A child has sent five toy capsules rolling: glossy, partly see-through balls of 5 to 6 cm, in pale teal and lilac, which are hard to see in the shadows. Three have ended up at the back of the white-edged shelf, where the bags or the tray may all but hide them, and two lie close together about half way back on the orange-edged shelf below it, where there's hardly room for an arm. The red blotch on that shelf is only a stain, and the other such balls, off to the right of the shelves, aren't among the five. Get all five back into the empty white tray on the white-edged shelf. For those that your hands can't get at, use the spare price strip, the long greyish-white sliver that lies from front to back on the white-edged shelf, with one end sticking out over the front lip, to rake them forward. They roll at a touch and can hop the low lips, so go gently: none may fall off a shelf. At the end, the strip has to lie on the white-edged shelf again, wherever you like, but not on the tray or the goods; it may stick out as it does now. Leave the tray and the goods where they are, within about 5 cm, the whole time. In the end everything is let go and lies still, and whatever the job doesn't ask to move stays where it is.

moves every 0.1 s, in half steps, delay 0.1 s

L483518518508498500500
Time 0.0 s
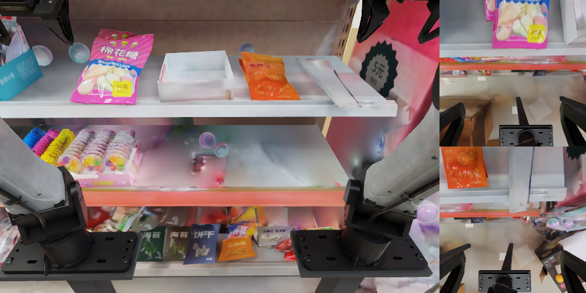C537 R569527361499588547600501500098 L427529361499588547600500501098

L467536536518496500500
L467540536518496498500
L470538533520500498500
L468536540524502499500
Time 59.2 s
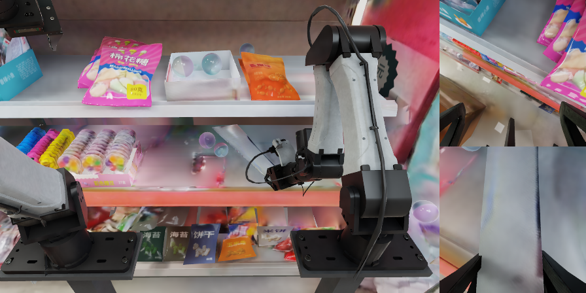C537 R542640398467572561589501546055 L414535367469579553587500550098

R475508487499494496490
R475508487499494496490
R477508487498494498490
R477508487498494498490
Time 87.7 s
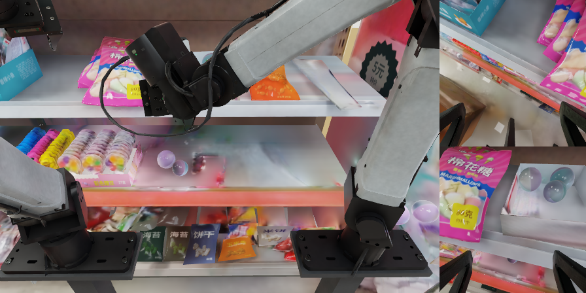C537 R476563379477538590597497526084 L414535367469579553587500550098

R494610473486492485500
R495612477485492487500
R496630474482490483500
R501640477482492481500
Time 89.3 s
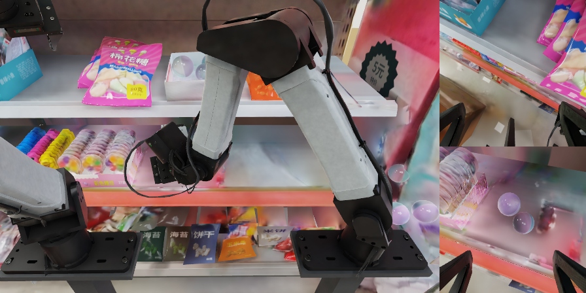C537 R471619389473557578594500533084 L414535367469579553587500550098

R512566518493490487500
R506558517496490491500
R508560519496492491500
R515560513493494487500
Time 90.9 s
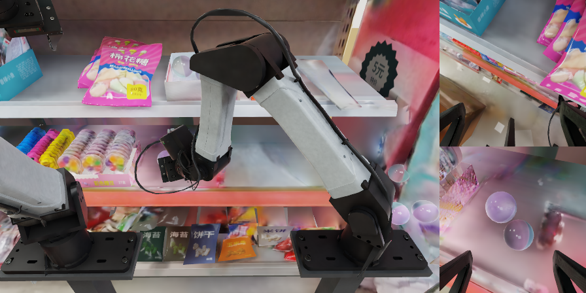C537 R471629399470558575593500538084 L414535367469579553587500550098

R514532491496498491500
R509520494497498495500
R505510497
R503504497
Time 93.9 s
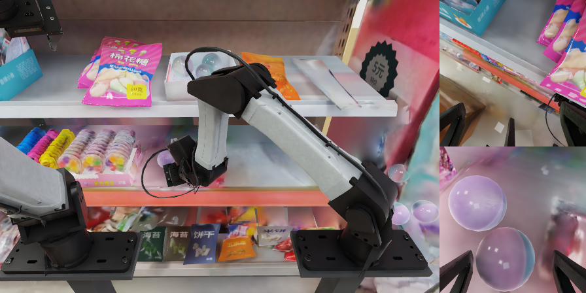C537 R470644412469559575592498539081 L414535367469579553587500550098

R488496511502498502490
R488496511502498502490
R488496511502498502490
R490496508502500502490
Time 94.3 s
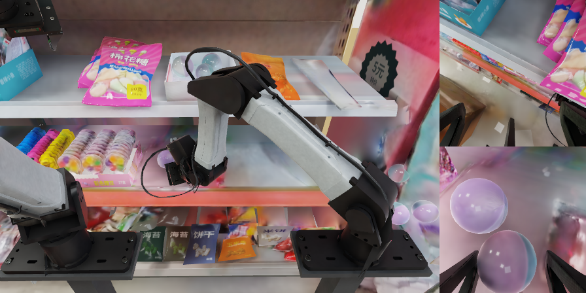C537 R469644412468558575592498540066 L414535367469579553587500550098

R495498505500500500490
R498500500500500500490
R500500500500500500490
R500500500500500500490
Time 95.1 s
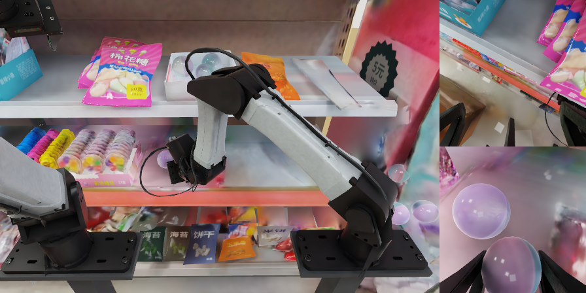C537 R468644413468558575592499540052 L414535367469579553587500550098

R490462472504500501505
R490444447506500501500
R490424424508500498500
R484398409513502501500
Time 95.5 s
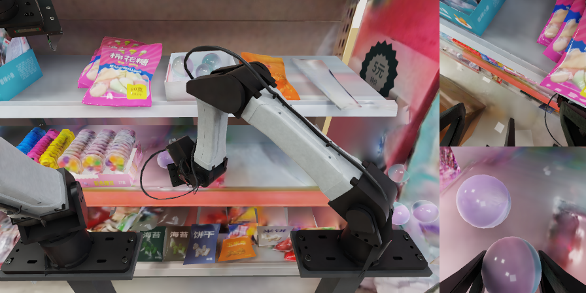C537 R470643406469560574591495542052 L414535367469579553587500550098

R482374408518504506500
R489364410520506508500
R497364413520508508500
R508362423520508508500
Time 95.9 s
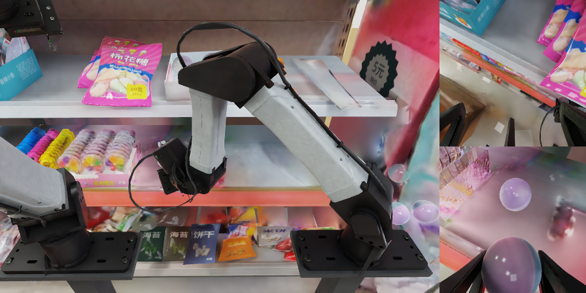C537 R467628389467555577589492544052 L414535367469579553587500550098

R515358429520508506500
R521350444520508508500
R521344455519506512500
R523340466519506514500
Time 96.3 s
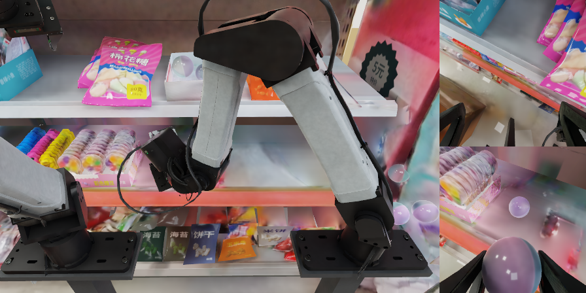C537 R468611380467550580589489544052 L414535367469579553587500550098

R525344472519506514500
R526346478519506514500
R527350484519504514500
R529346494519504514500
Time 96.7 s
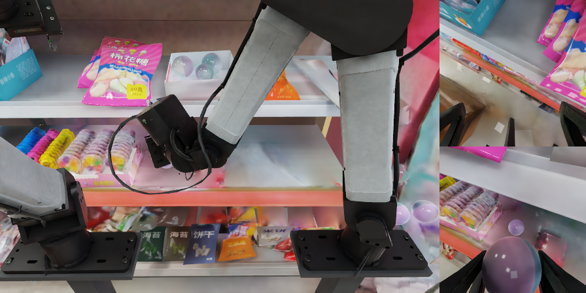C537 R469584377464540584590492542052 L414535367469579553587500550098

R529346502518504515500
R530348516518504517500
R527342529518506519500
R527348558516508519500
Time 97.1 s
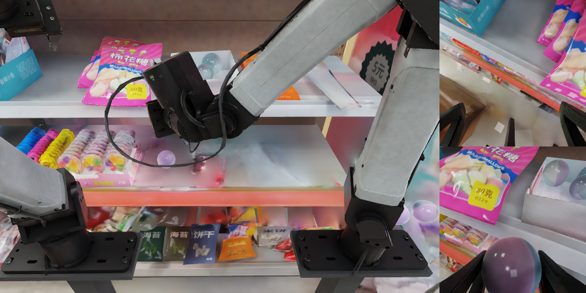C537 R473564378463532587591494541052 L414535367469579553587500550098

R527360576514506519500
R520402584510504516500
R513440579506502511500
R506464576502500510500
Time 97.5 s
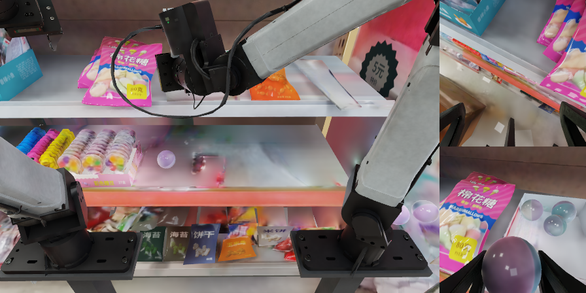C537 R478548393467525591594499534052 L414535367469579553587500550098

R499482549501498506500
R499486549499496506500
R499482560500496510500
R505480579501500512500
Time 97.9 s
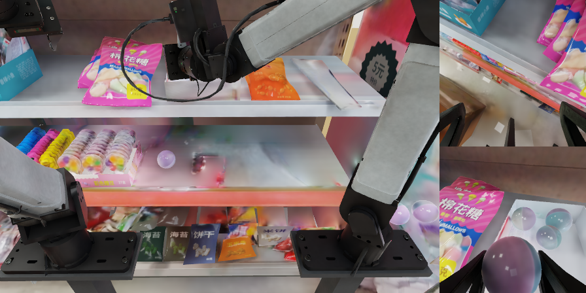C537 R479549404468526591594500533052 L414535367469579553587500550098

R501482553500500510500
R498496548494498510500
R497504552488496509500
R504516565484498510500
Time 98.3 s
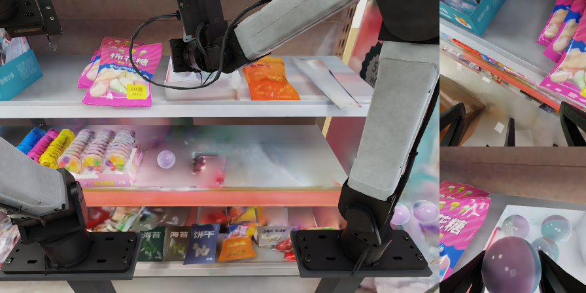C537 R481551414470530591595502531052 L414535367469579553587500550098

R501508543490498510500
R495508524486498509500
R491512514477498509500
R490510512475500509500
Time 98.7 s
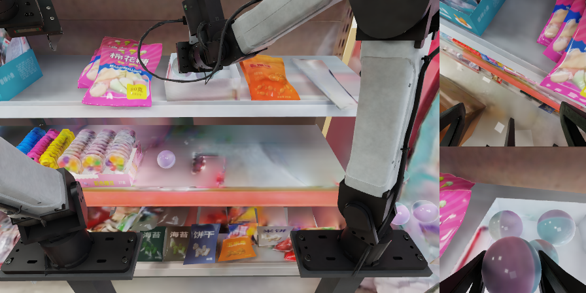C537 R482558421471541587595504530052 L414535367469579553587500550098

R492508508476500511500
R490504502480500511500
R490500500482502510500
R491502498479502509500
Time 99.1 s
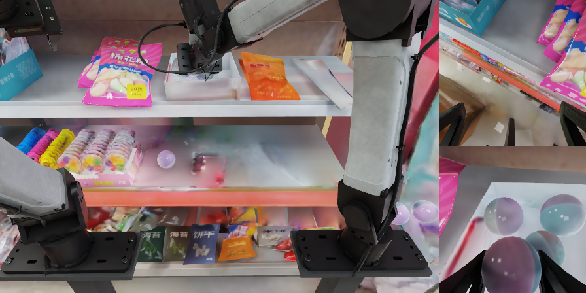C537 R482561421471551581595508529052 L414535367469579553587500550098

R491506498479502507500
R492494502488502509500
R492490500490504508500
R493494497487504505500
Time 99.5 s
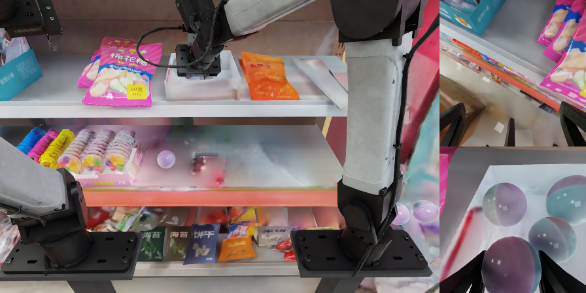C537 R482565420472561574596511528052 L414535367469579553587500550098

R493492497491504506500
R491490498491504506500
R491490496487504505500
R488486501491502506514
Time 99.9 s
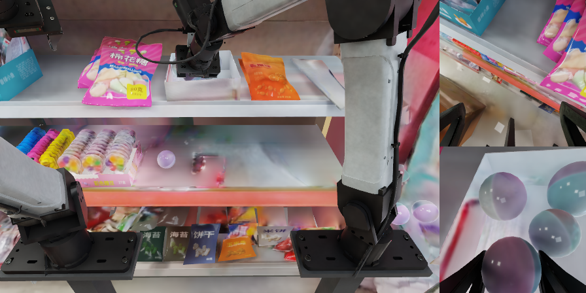C537 R482567419474567570596511526052 L414535367469579553587500550098

R488482503498502511511
R492484502502502508506
R496486501501502506500
R496486501501502506500
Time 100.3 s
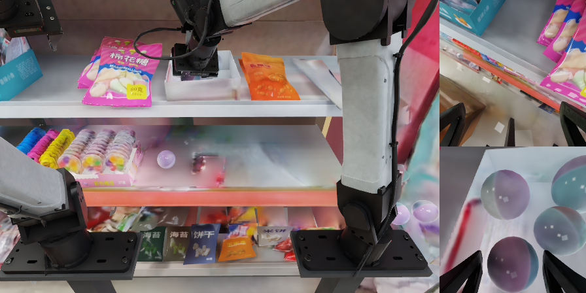C537 R481566419473569568596513525063 L414535367469579553587500550098

R496486501501502506500
R496486501
R497488503
R496488501
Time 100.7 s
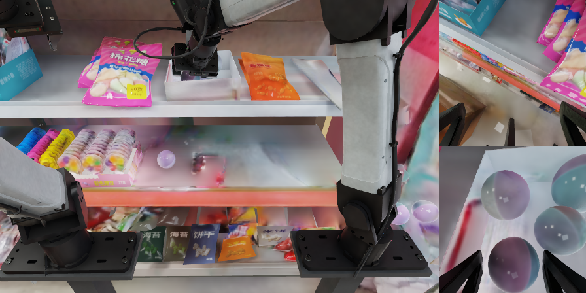C537 R480566419473568568596514524063 L414535367469579553587500550098

R498490500
R500492500
R500492500
R500494500
R500494500
R500494500
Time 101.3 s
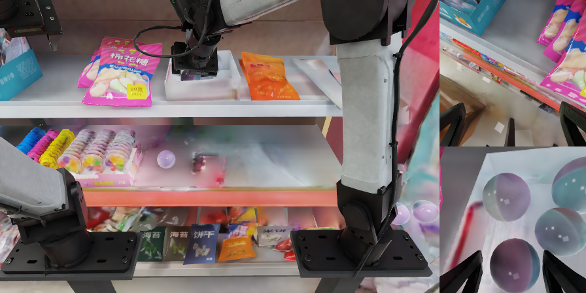C537 R480565419472568568596515524063 L414535367469579553587500550098

R500494500
R500494500
R500494500
R500494500
R500496500
R500496500
R500496500
R500496500
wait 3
R507482505511502502500
R512468510520502506500
R520472508523502503500
R533498501519504494500
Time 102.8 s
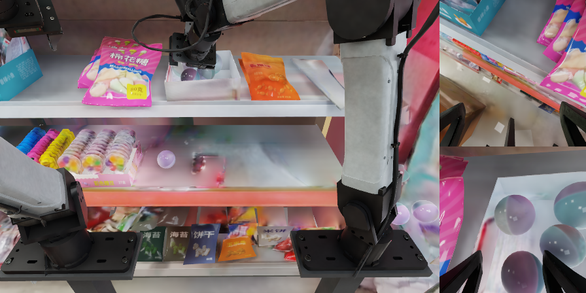C537 R479559421468561573595519526063 L414535367469579553587500550098

R500500500500500500500
R500500500500500500500
R495500503
R493496508
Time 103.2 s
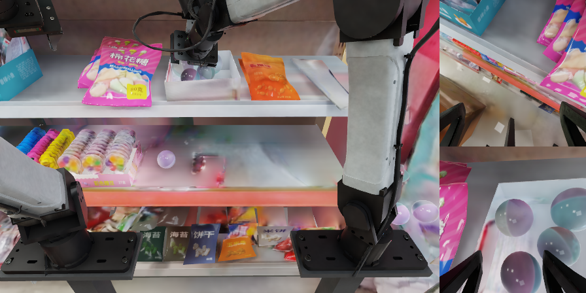C537 R479558421468559574595518526063 L414535367469579553587500550098

R493496508
R499514506500502500500
R503530503500502498500
R507534505503504495500
R513540501505504493500
R523546501506506490500
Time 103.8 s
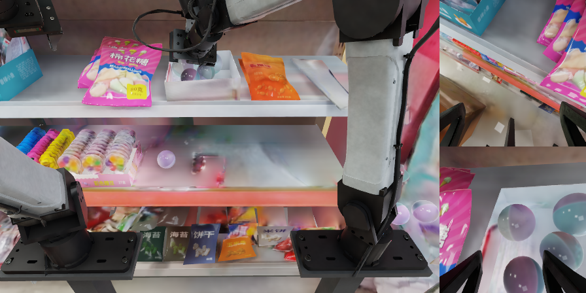C537 R478556423466554577594521527063 L414535367469579553587500550098

R531550499509506486500
R532544497511506485500
R532532495513506485500
R530522496513506485500
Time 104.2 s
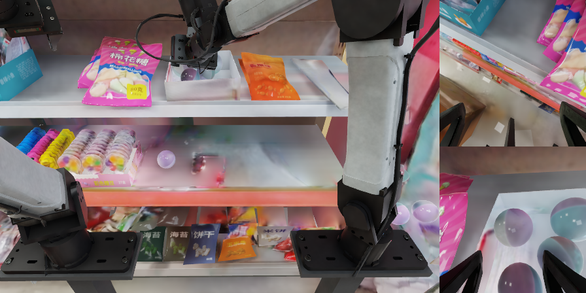C537 R479558424467548581594519527063 L414535367469579553587500550098

R529518494515506484500
R525516493515506484500
R524518489513506485500
R522516487513506485500
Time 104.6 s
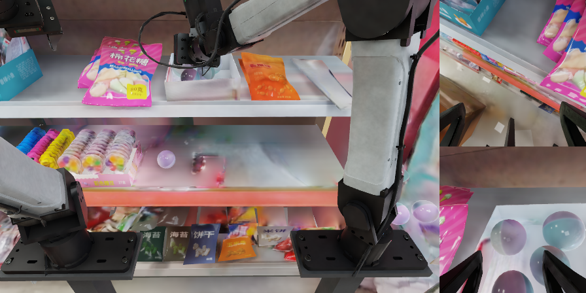C537 R481555425469538587595515527063 L414535367469579553587500550098

R519512484513508485500
R514506470513508485500
R507502458513506485500
R500504436510506481532
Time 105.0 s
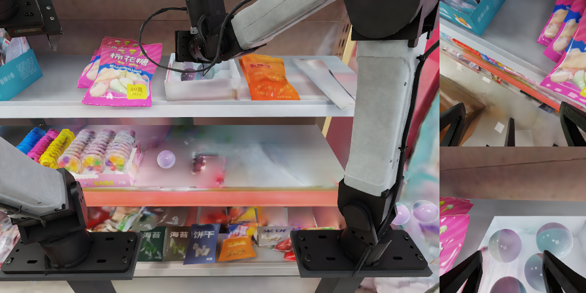C537 R482549423472528592596511526063 L414535367469579553587500550098

R497506421507506478532
R498514425503506477515
R498522425501506477500
R499534420499506476500
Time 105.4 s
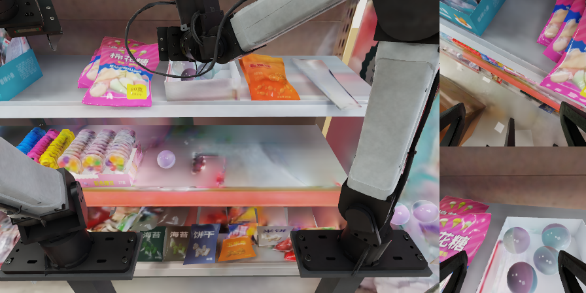C537 R479544413472524593596506527094 L414535367469579553587500550098

R493542411496506474500
R500542436497506478500
R503546440498506480500
R502556432496506480500
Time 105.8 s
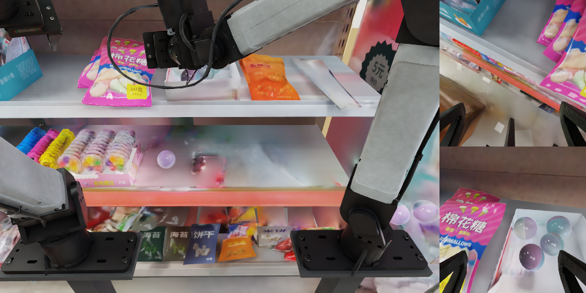C537 R476544401474524593596499527094 L414535367469579553587500550098

R491560414493502479500
R499552439494502483500
R503564450495504485500
R501582451494506483500
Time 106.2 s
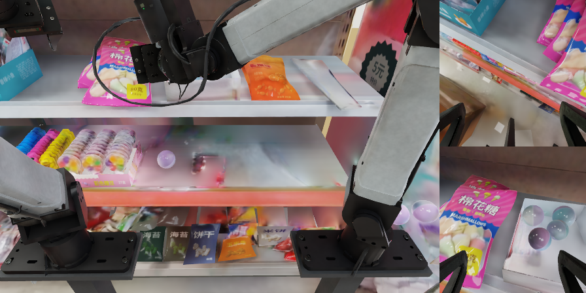C537 R472547391473527592595494530094 L414535367469579553587500550098

R493600438491502479500
R496594452491504479500
R498612462489504480500
R495624466490504482500
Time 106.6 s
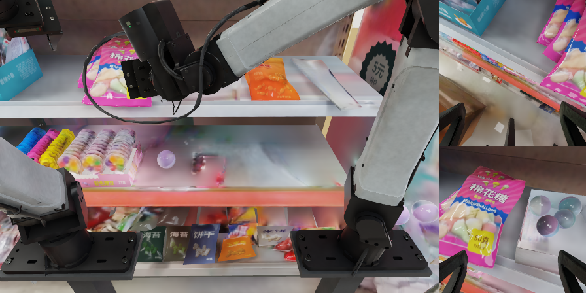C537 R469553383472529591595493531094 L414535367469579553587500550098

R492634463490502482500
R490638465488500482500
R496638470488502482500
R496640474488502482500
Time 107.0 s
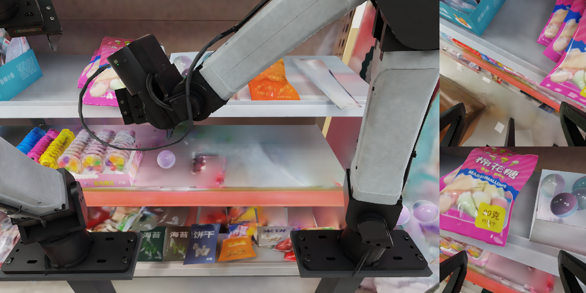C537 R464566379471534590594492533094 L414535367469579553587500550098

R506616478490502484500
R508616482490502484500
R505618485489502486500
R499636484486500485500
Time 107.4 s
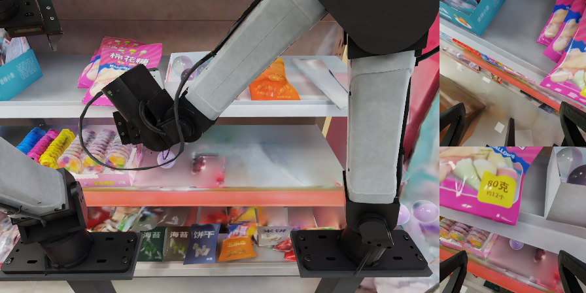C537 R462576378472537589594493533094 L414535367469579553587500550098

R502612483489498486500
R502606491491498488500
R500608498492500490500
R501632504489502486500
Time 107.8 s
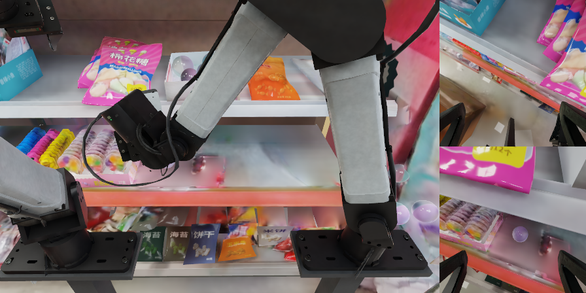C537 R460588378472540587594493533094 L414535367469579553587500550098

R503632512487502486500
R500618520490504492500
R504614530490506494500
R511594520492504492500
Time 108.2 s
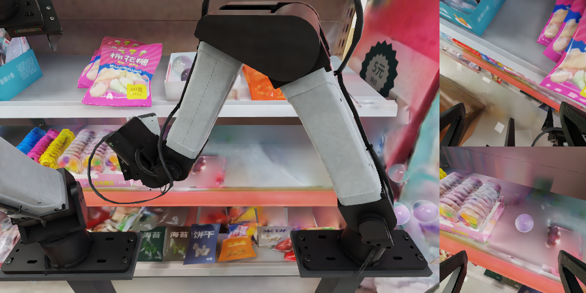C537 R457604381473545585594493533094 L414535367469579553587500550098

R514594526492504492500
R512592534492504493500
R512606546490504492500
R521596530491502488500
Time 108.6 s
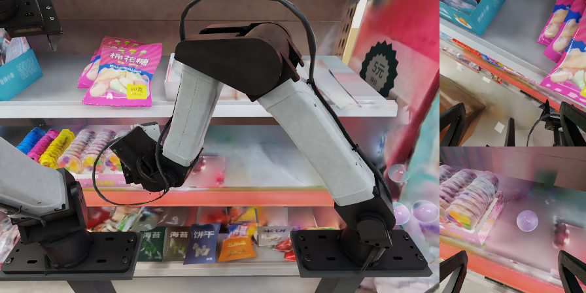C537 R456614387475546585595496531094 L414535367469579553587500550098

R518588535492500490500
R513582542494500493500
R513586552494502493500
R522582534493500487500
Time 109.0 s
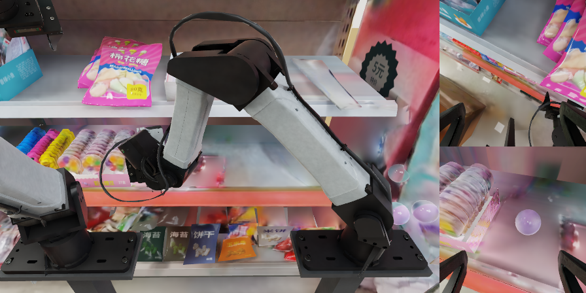C537 R455620394474547585596499530094 L414535367469579553587500550098

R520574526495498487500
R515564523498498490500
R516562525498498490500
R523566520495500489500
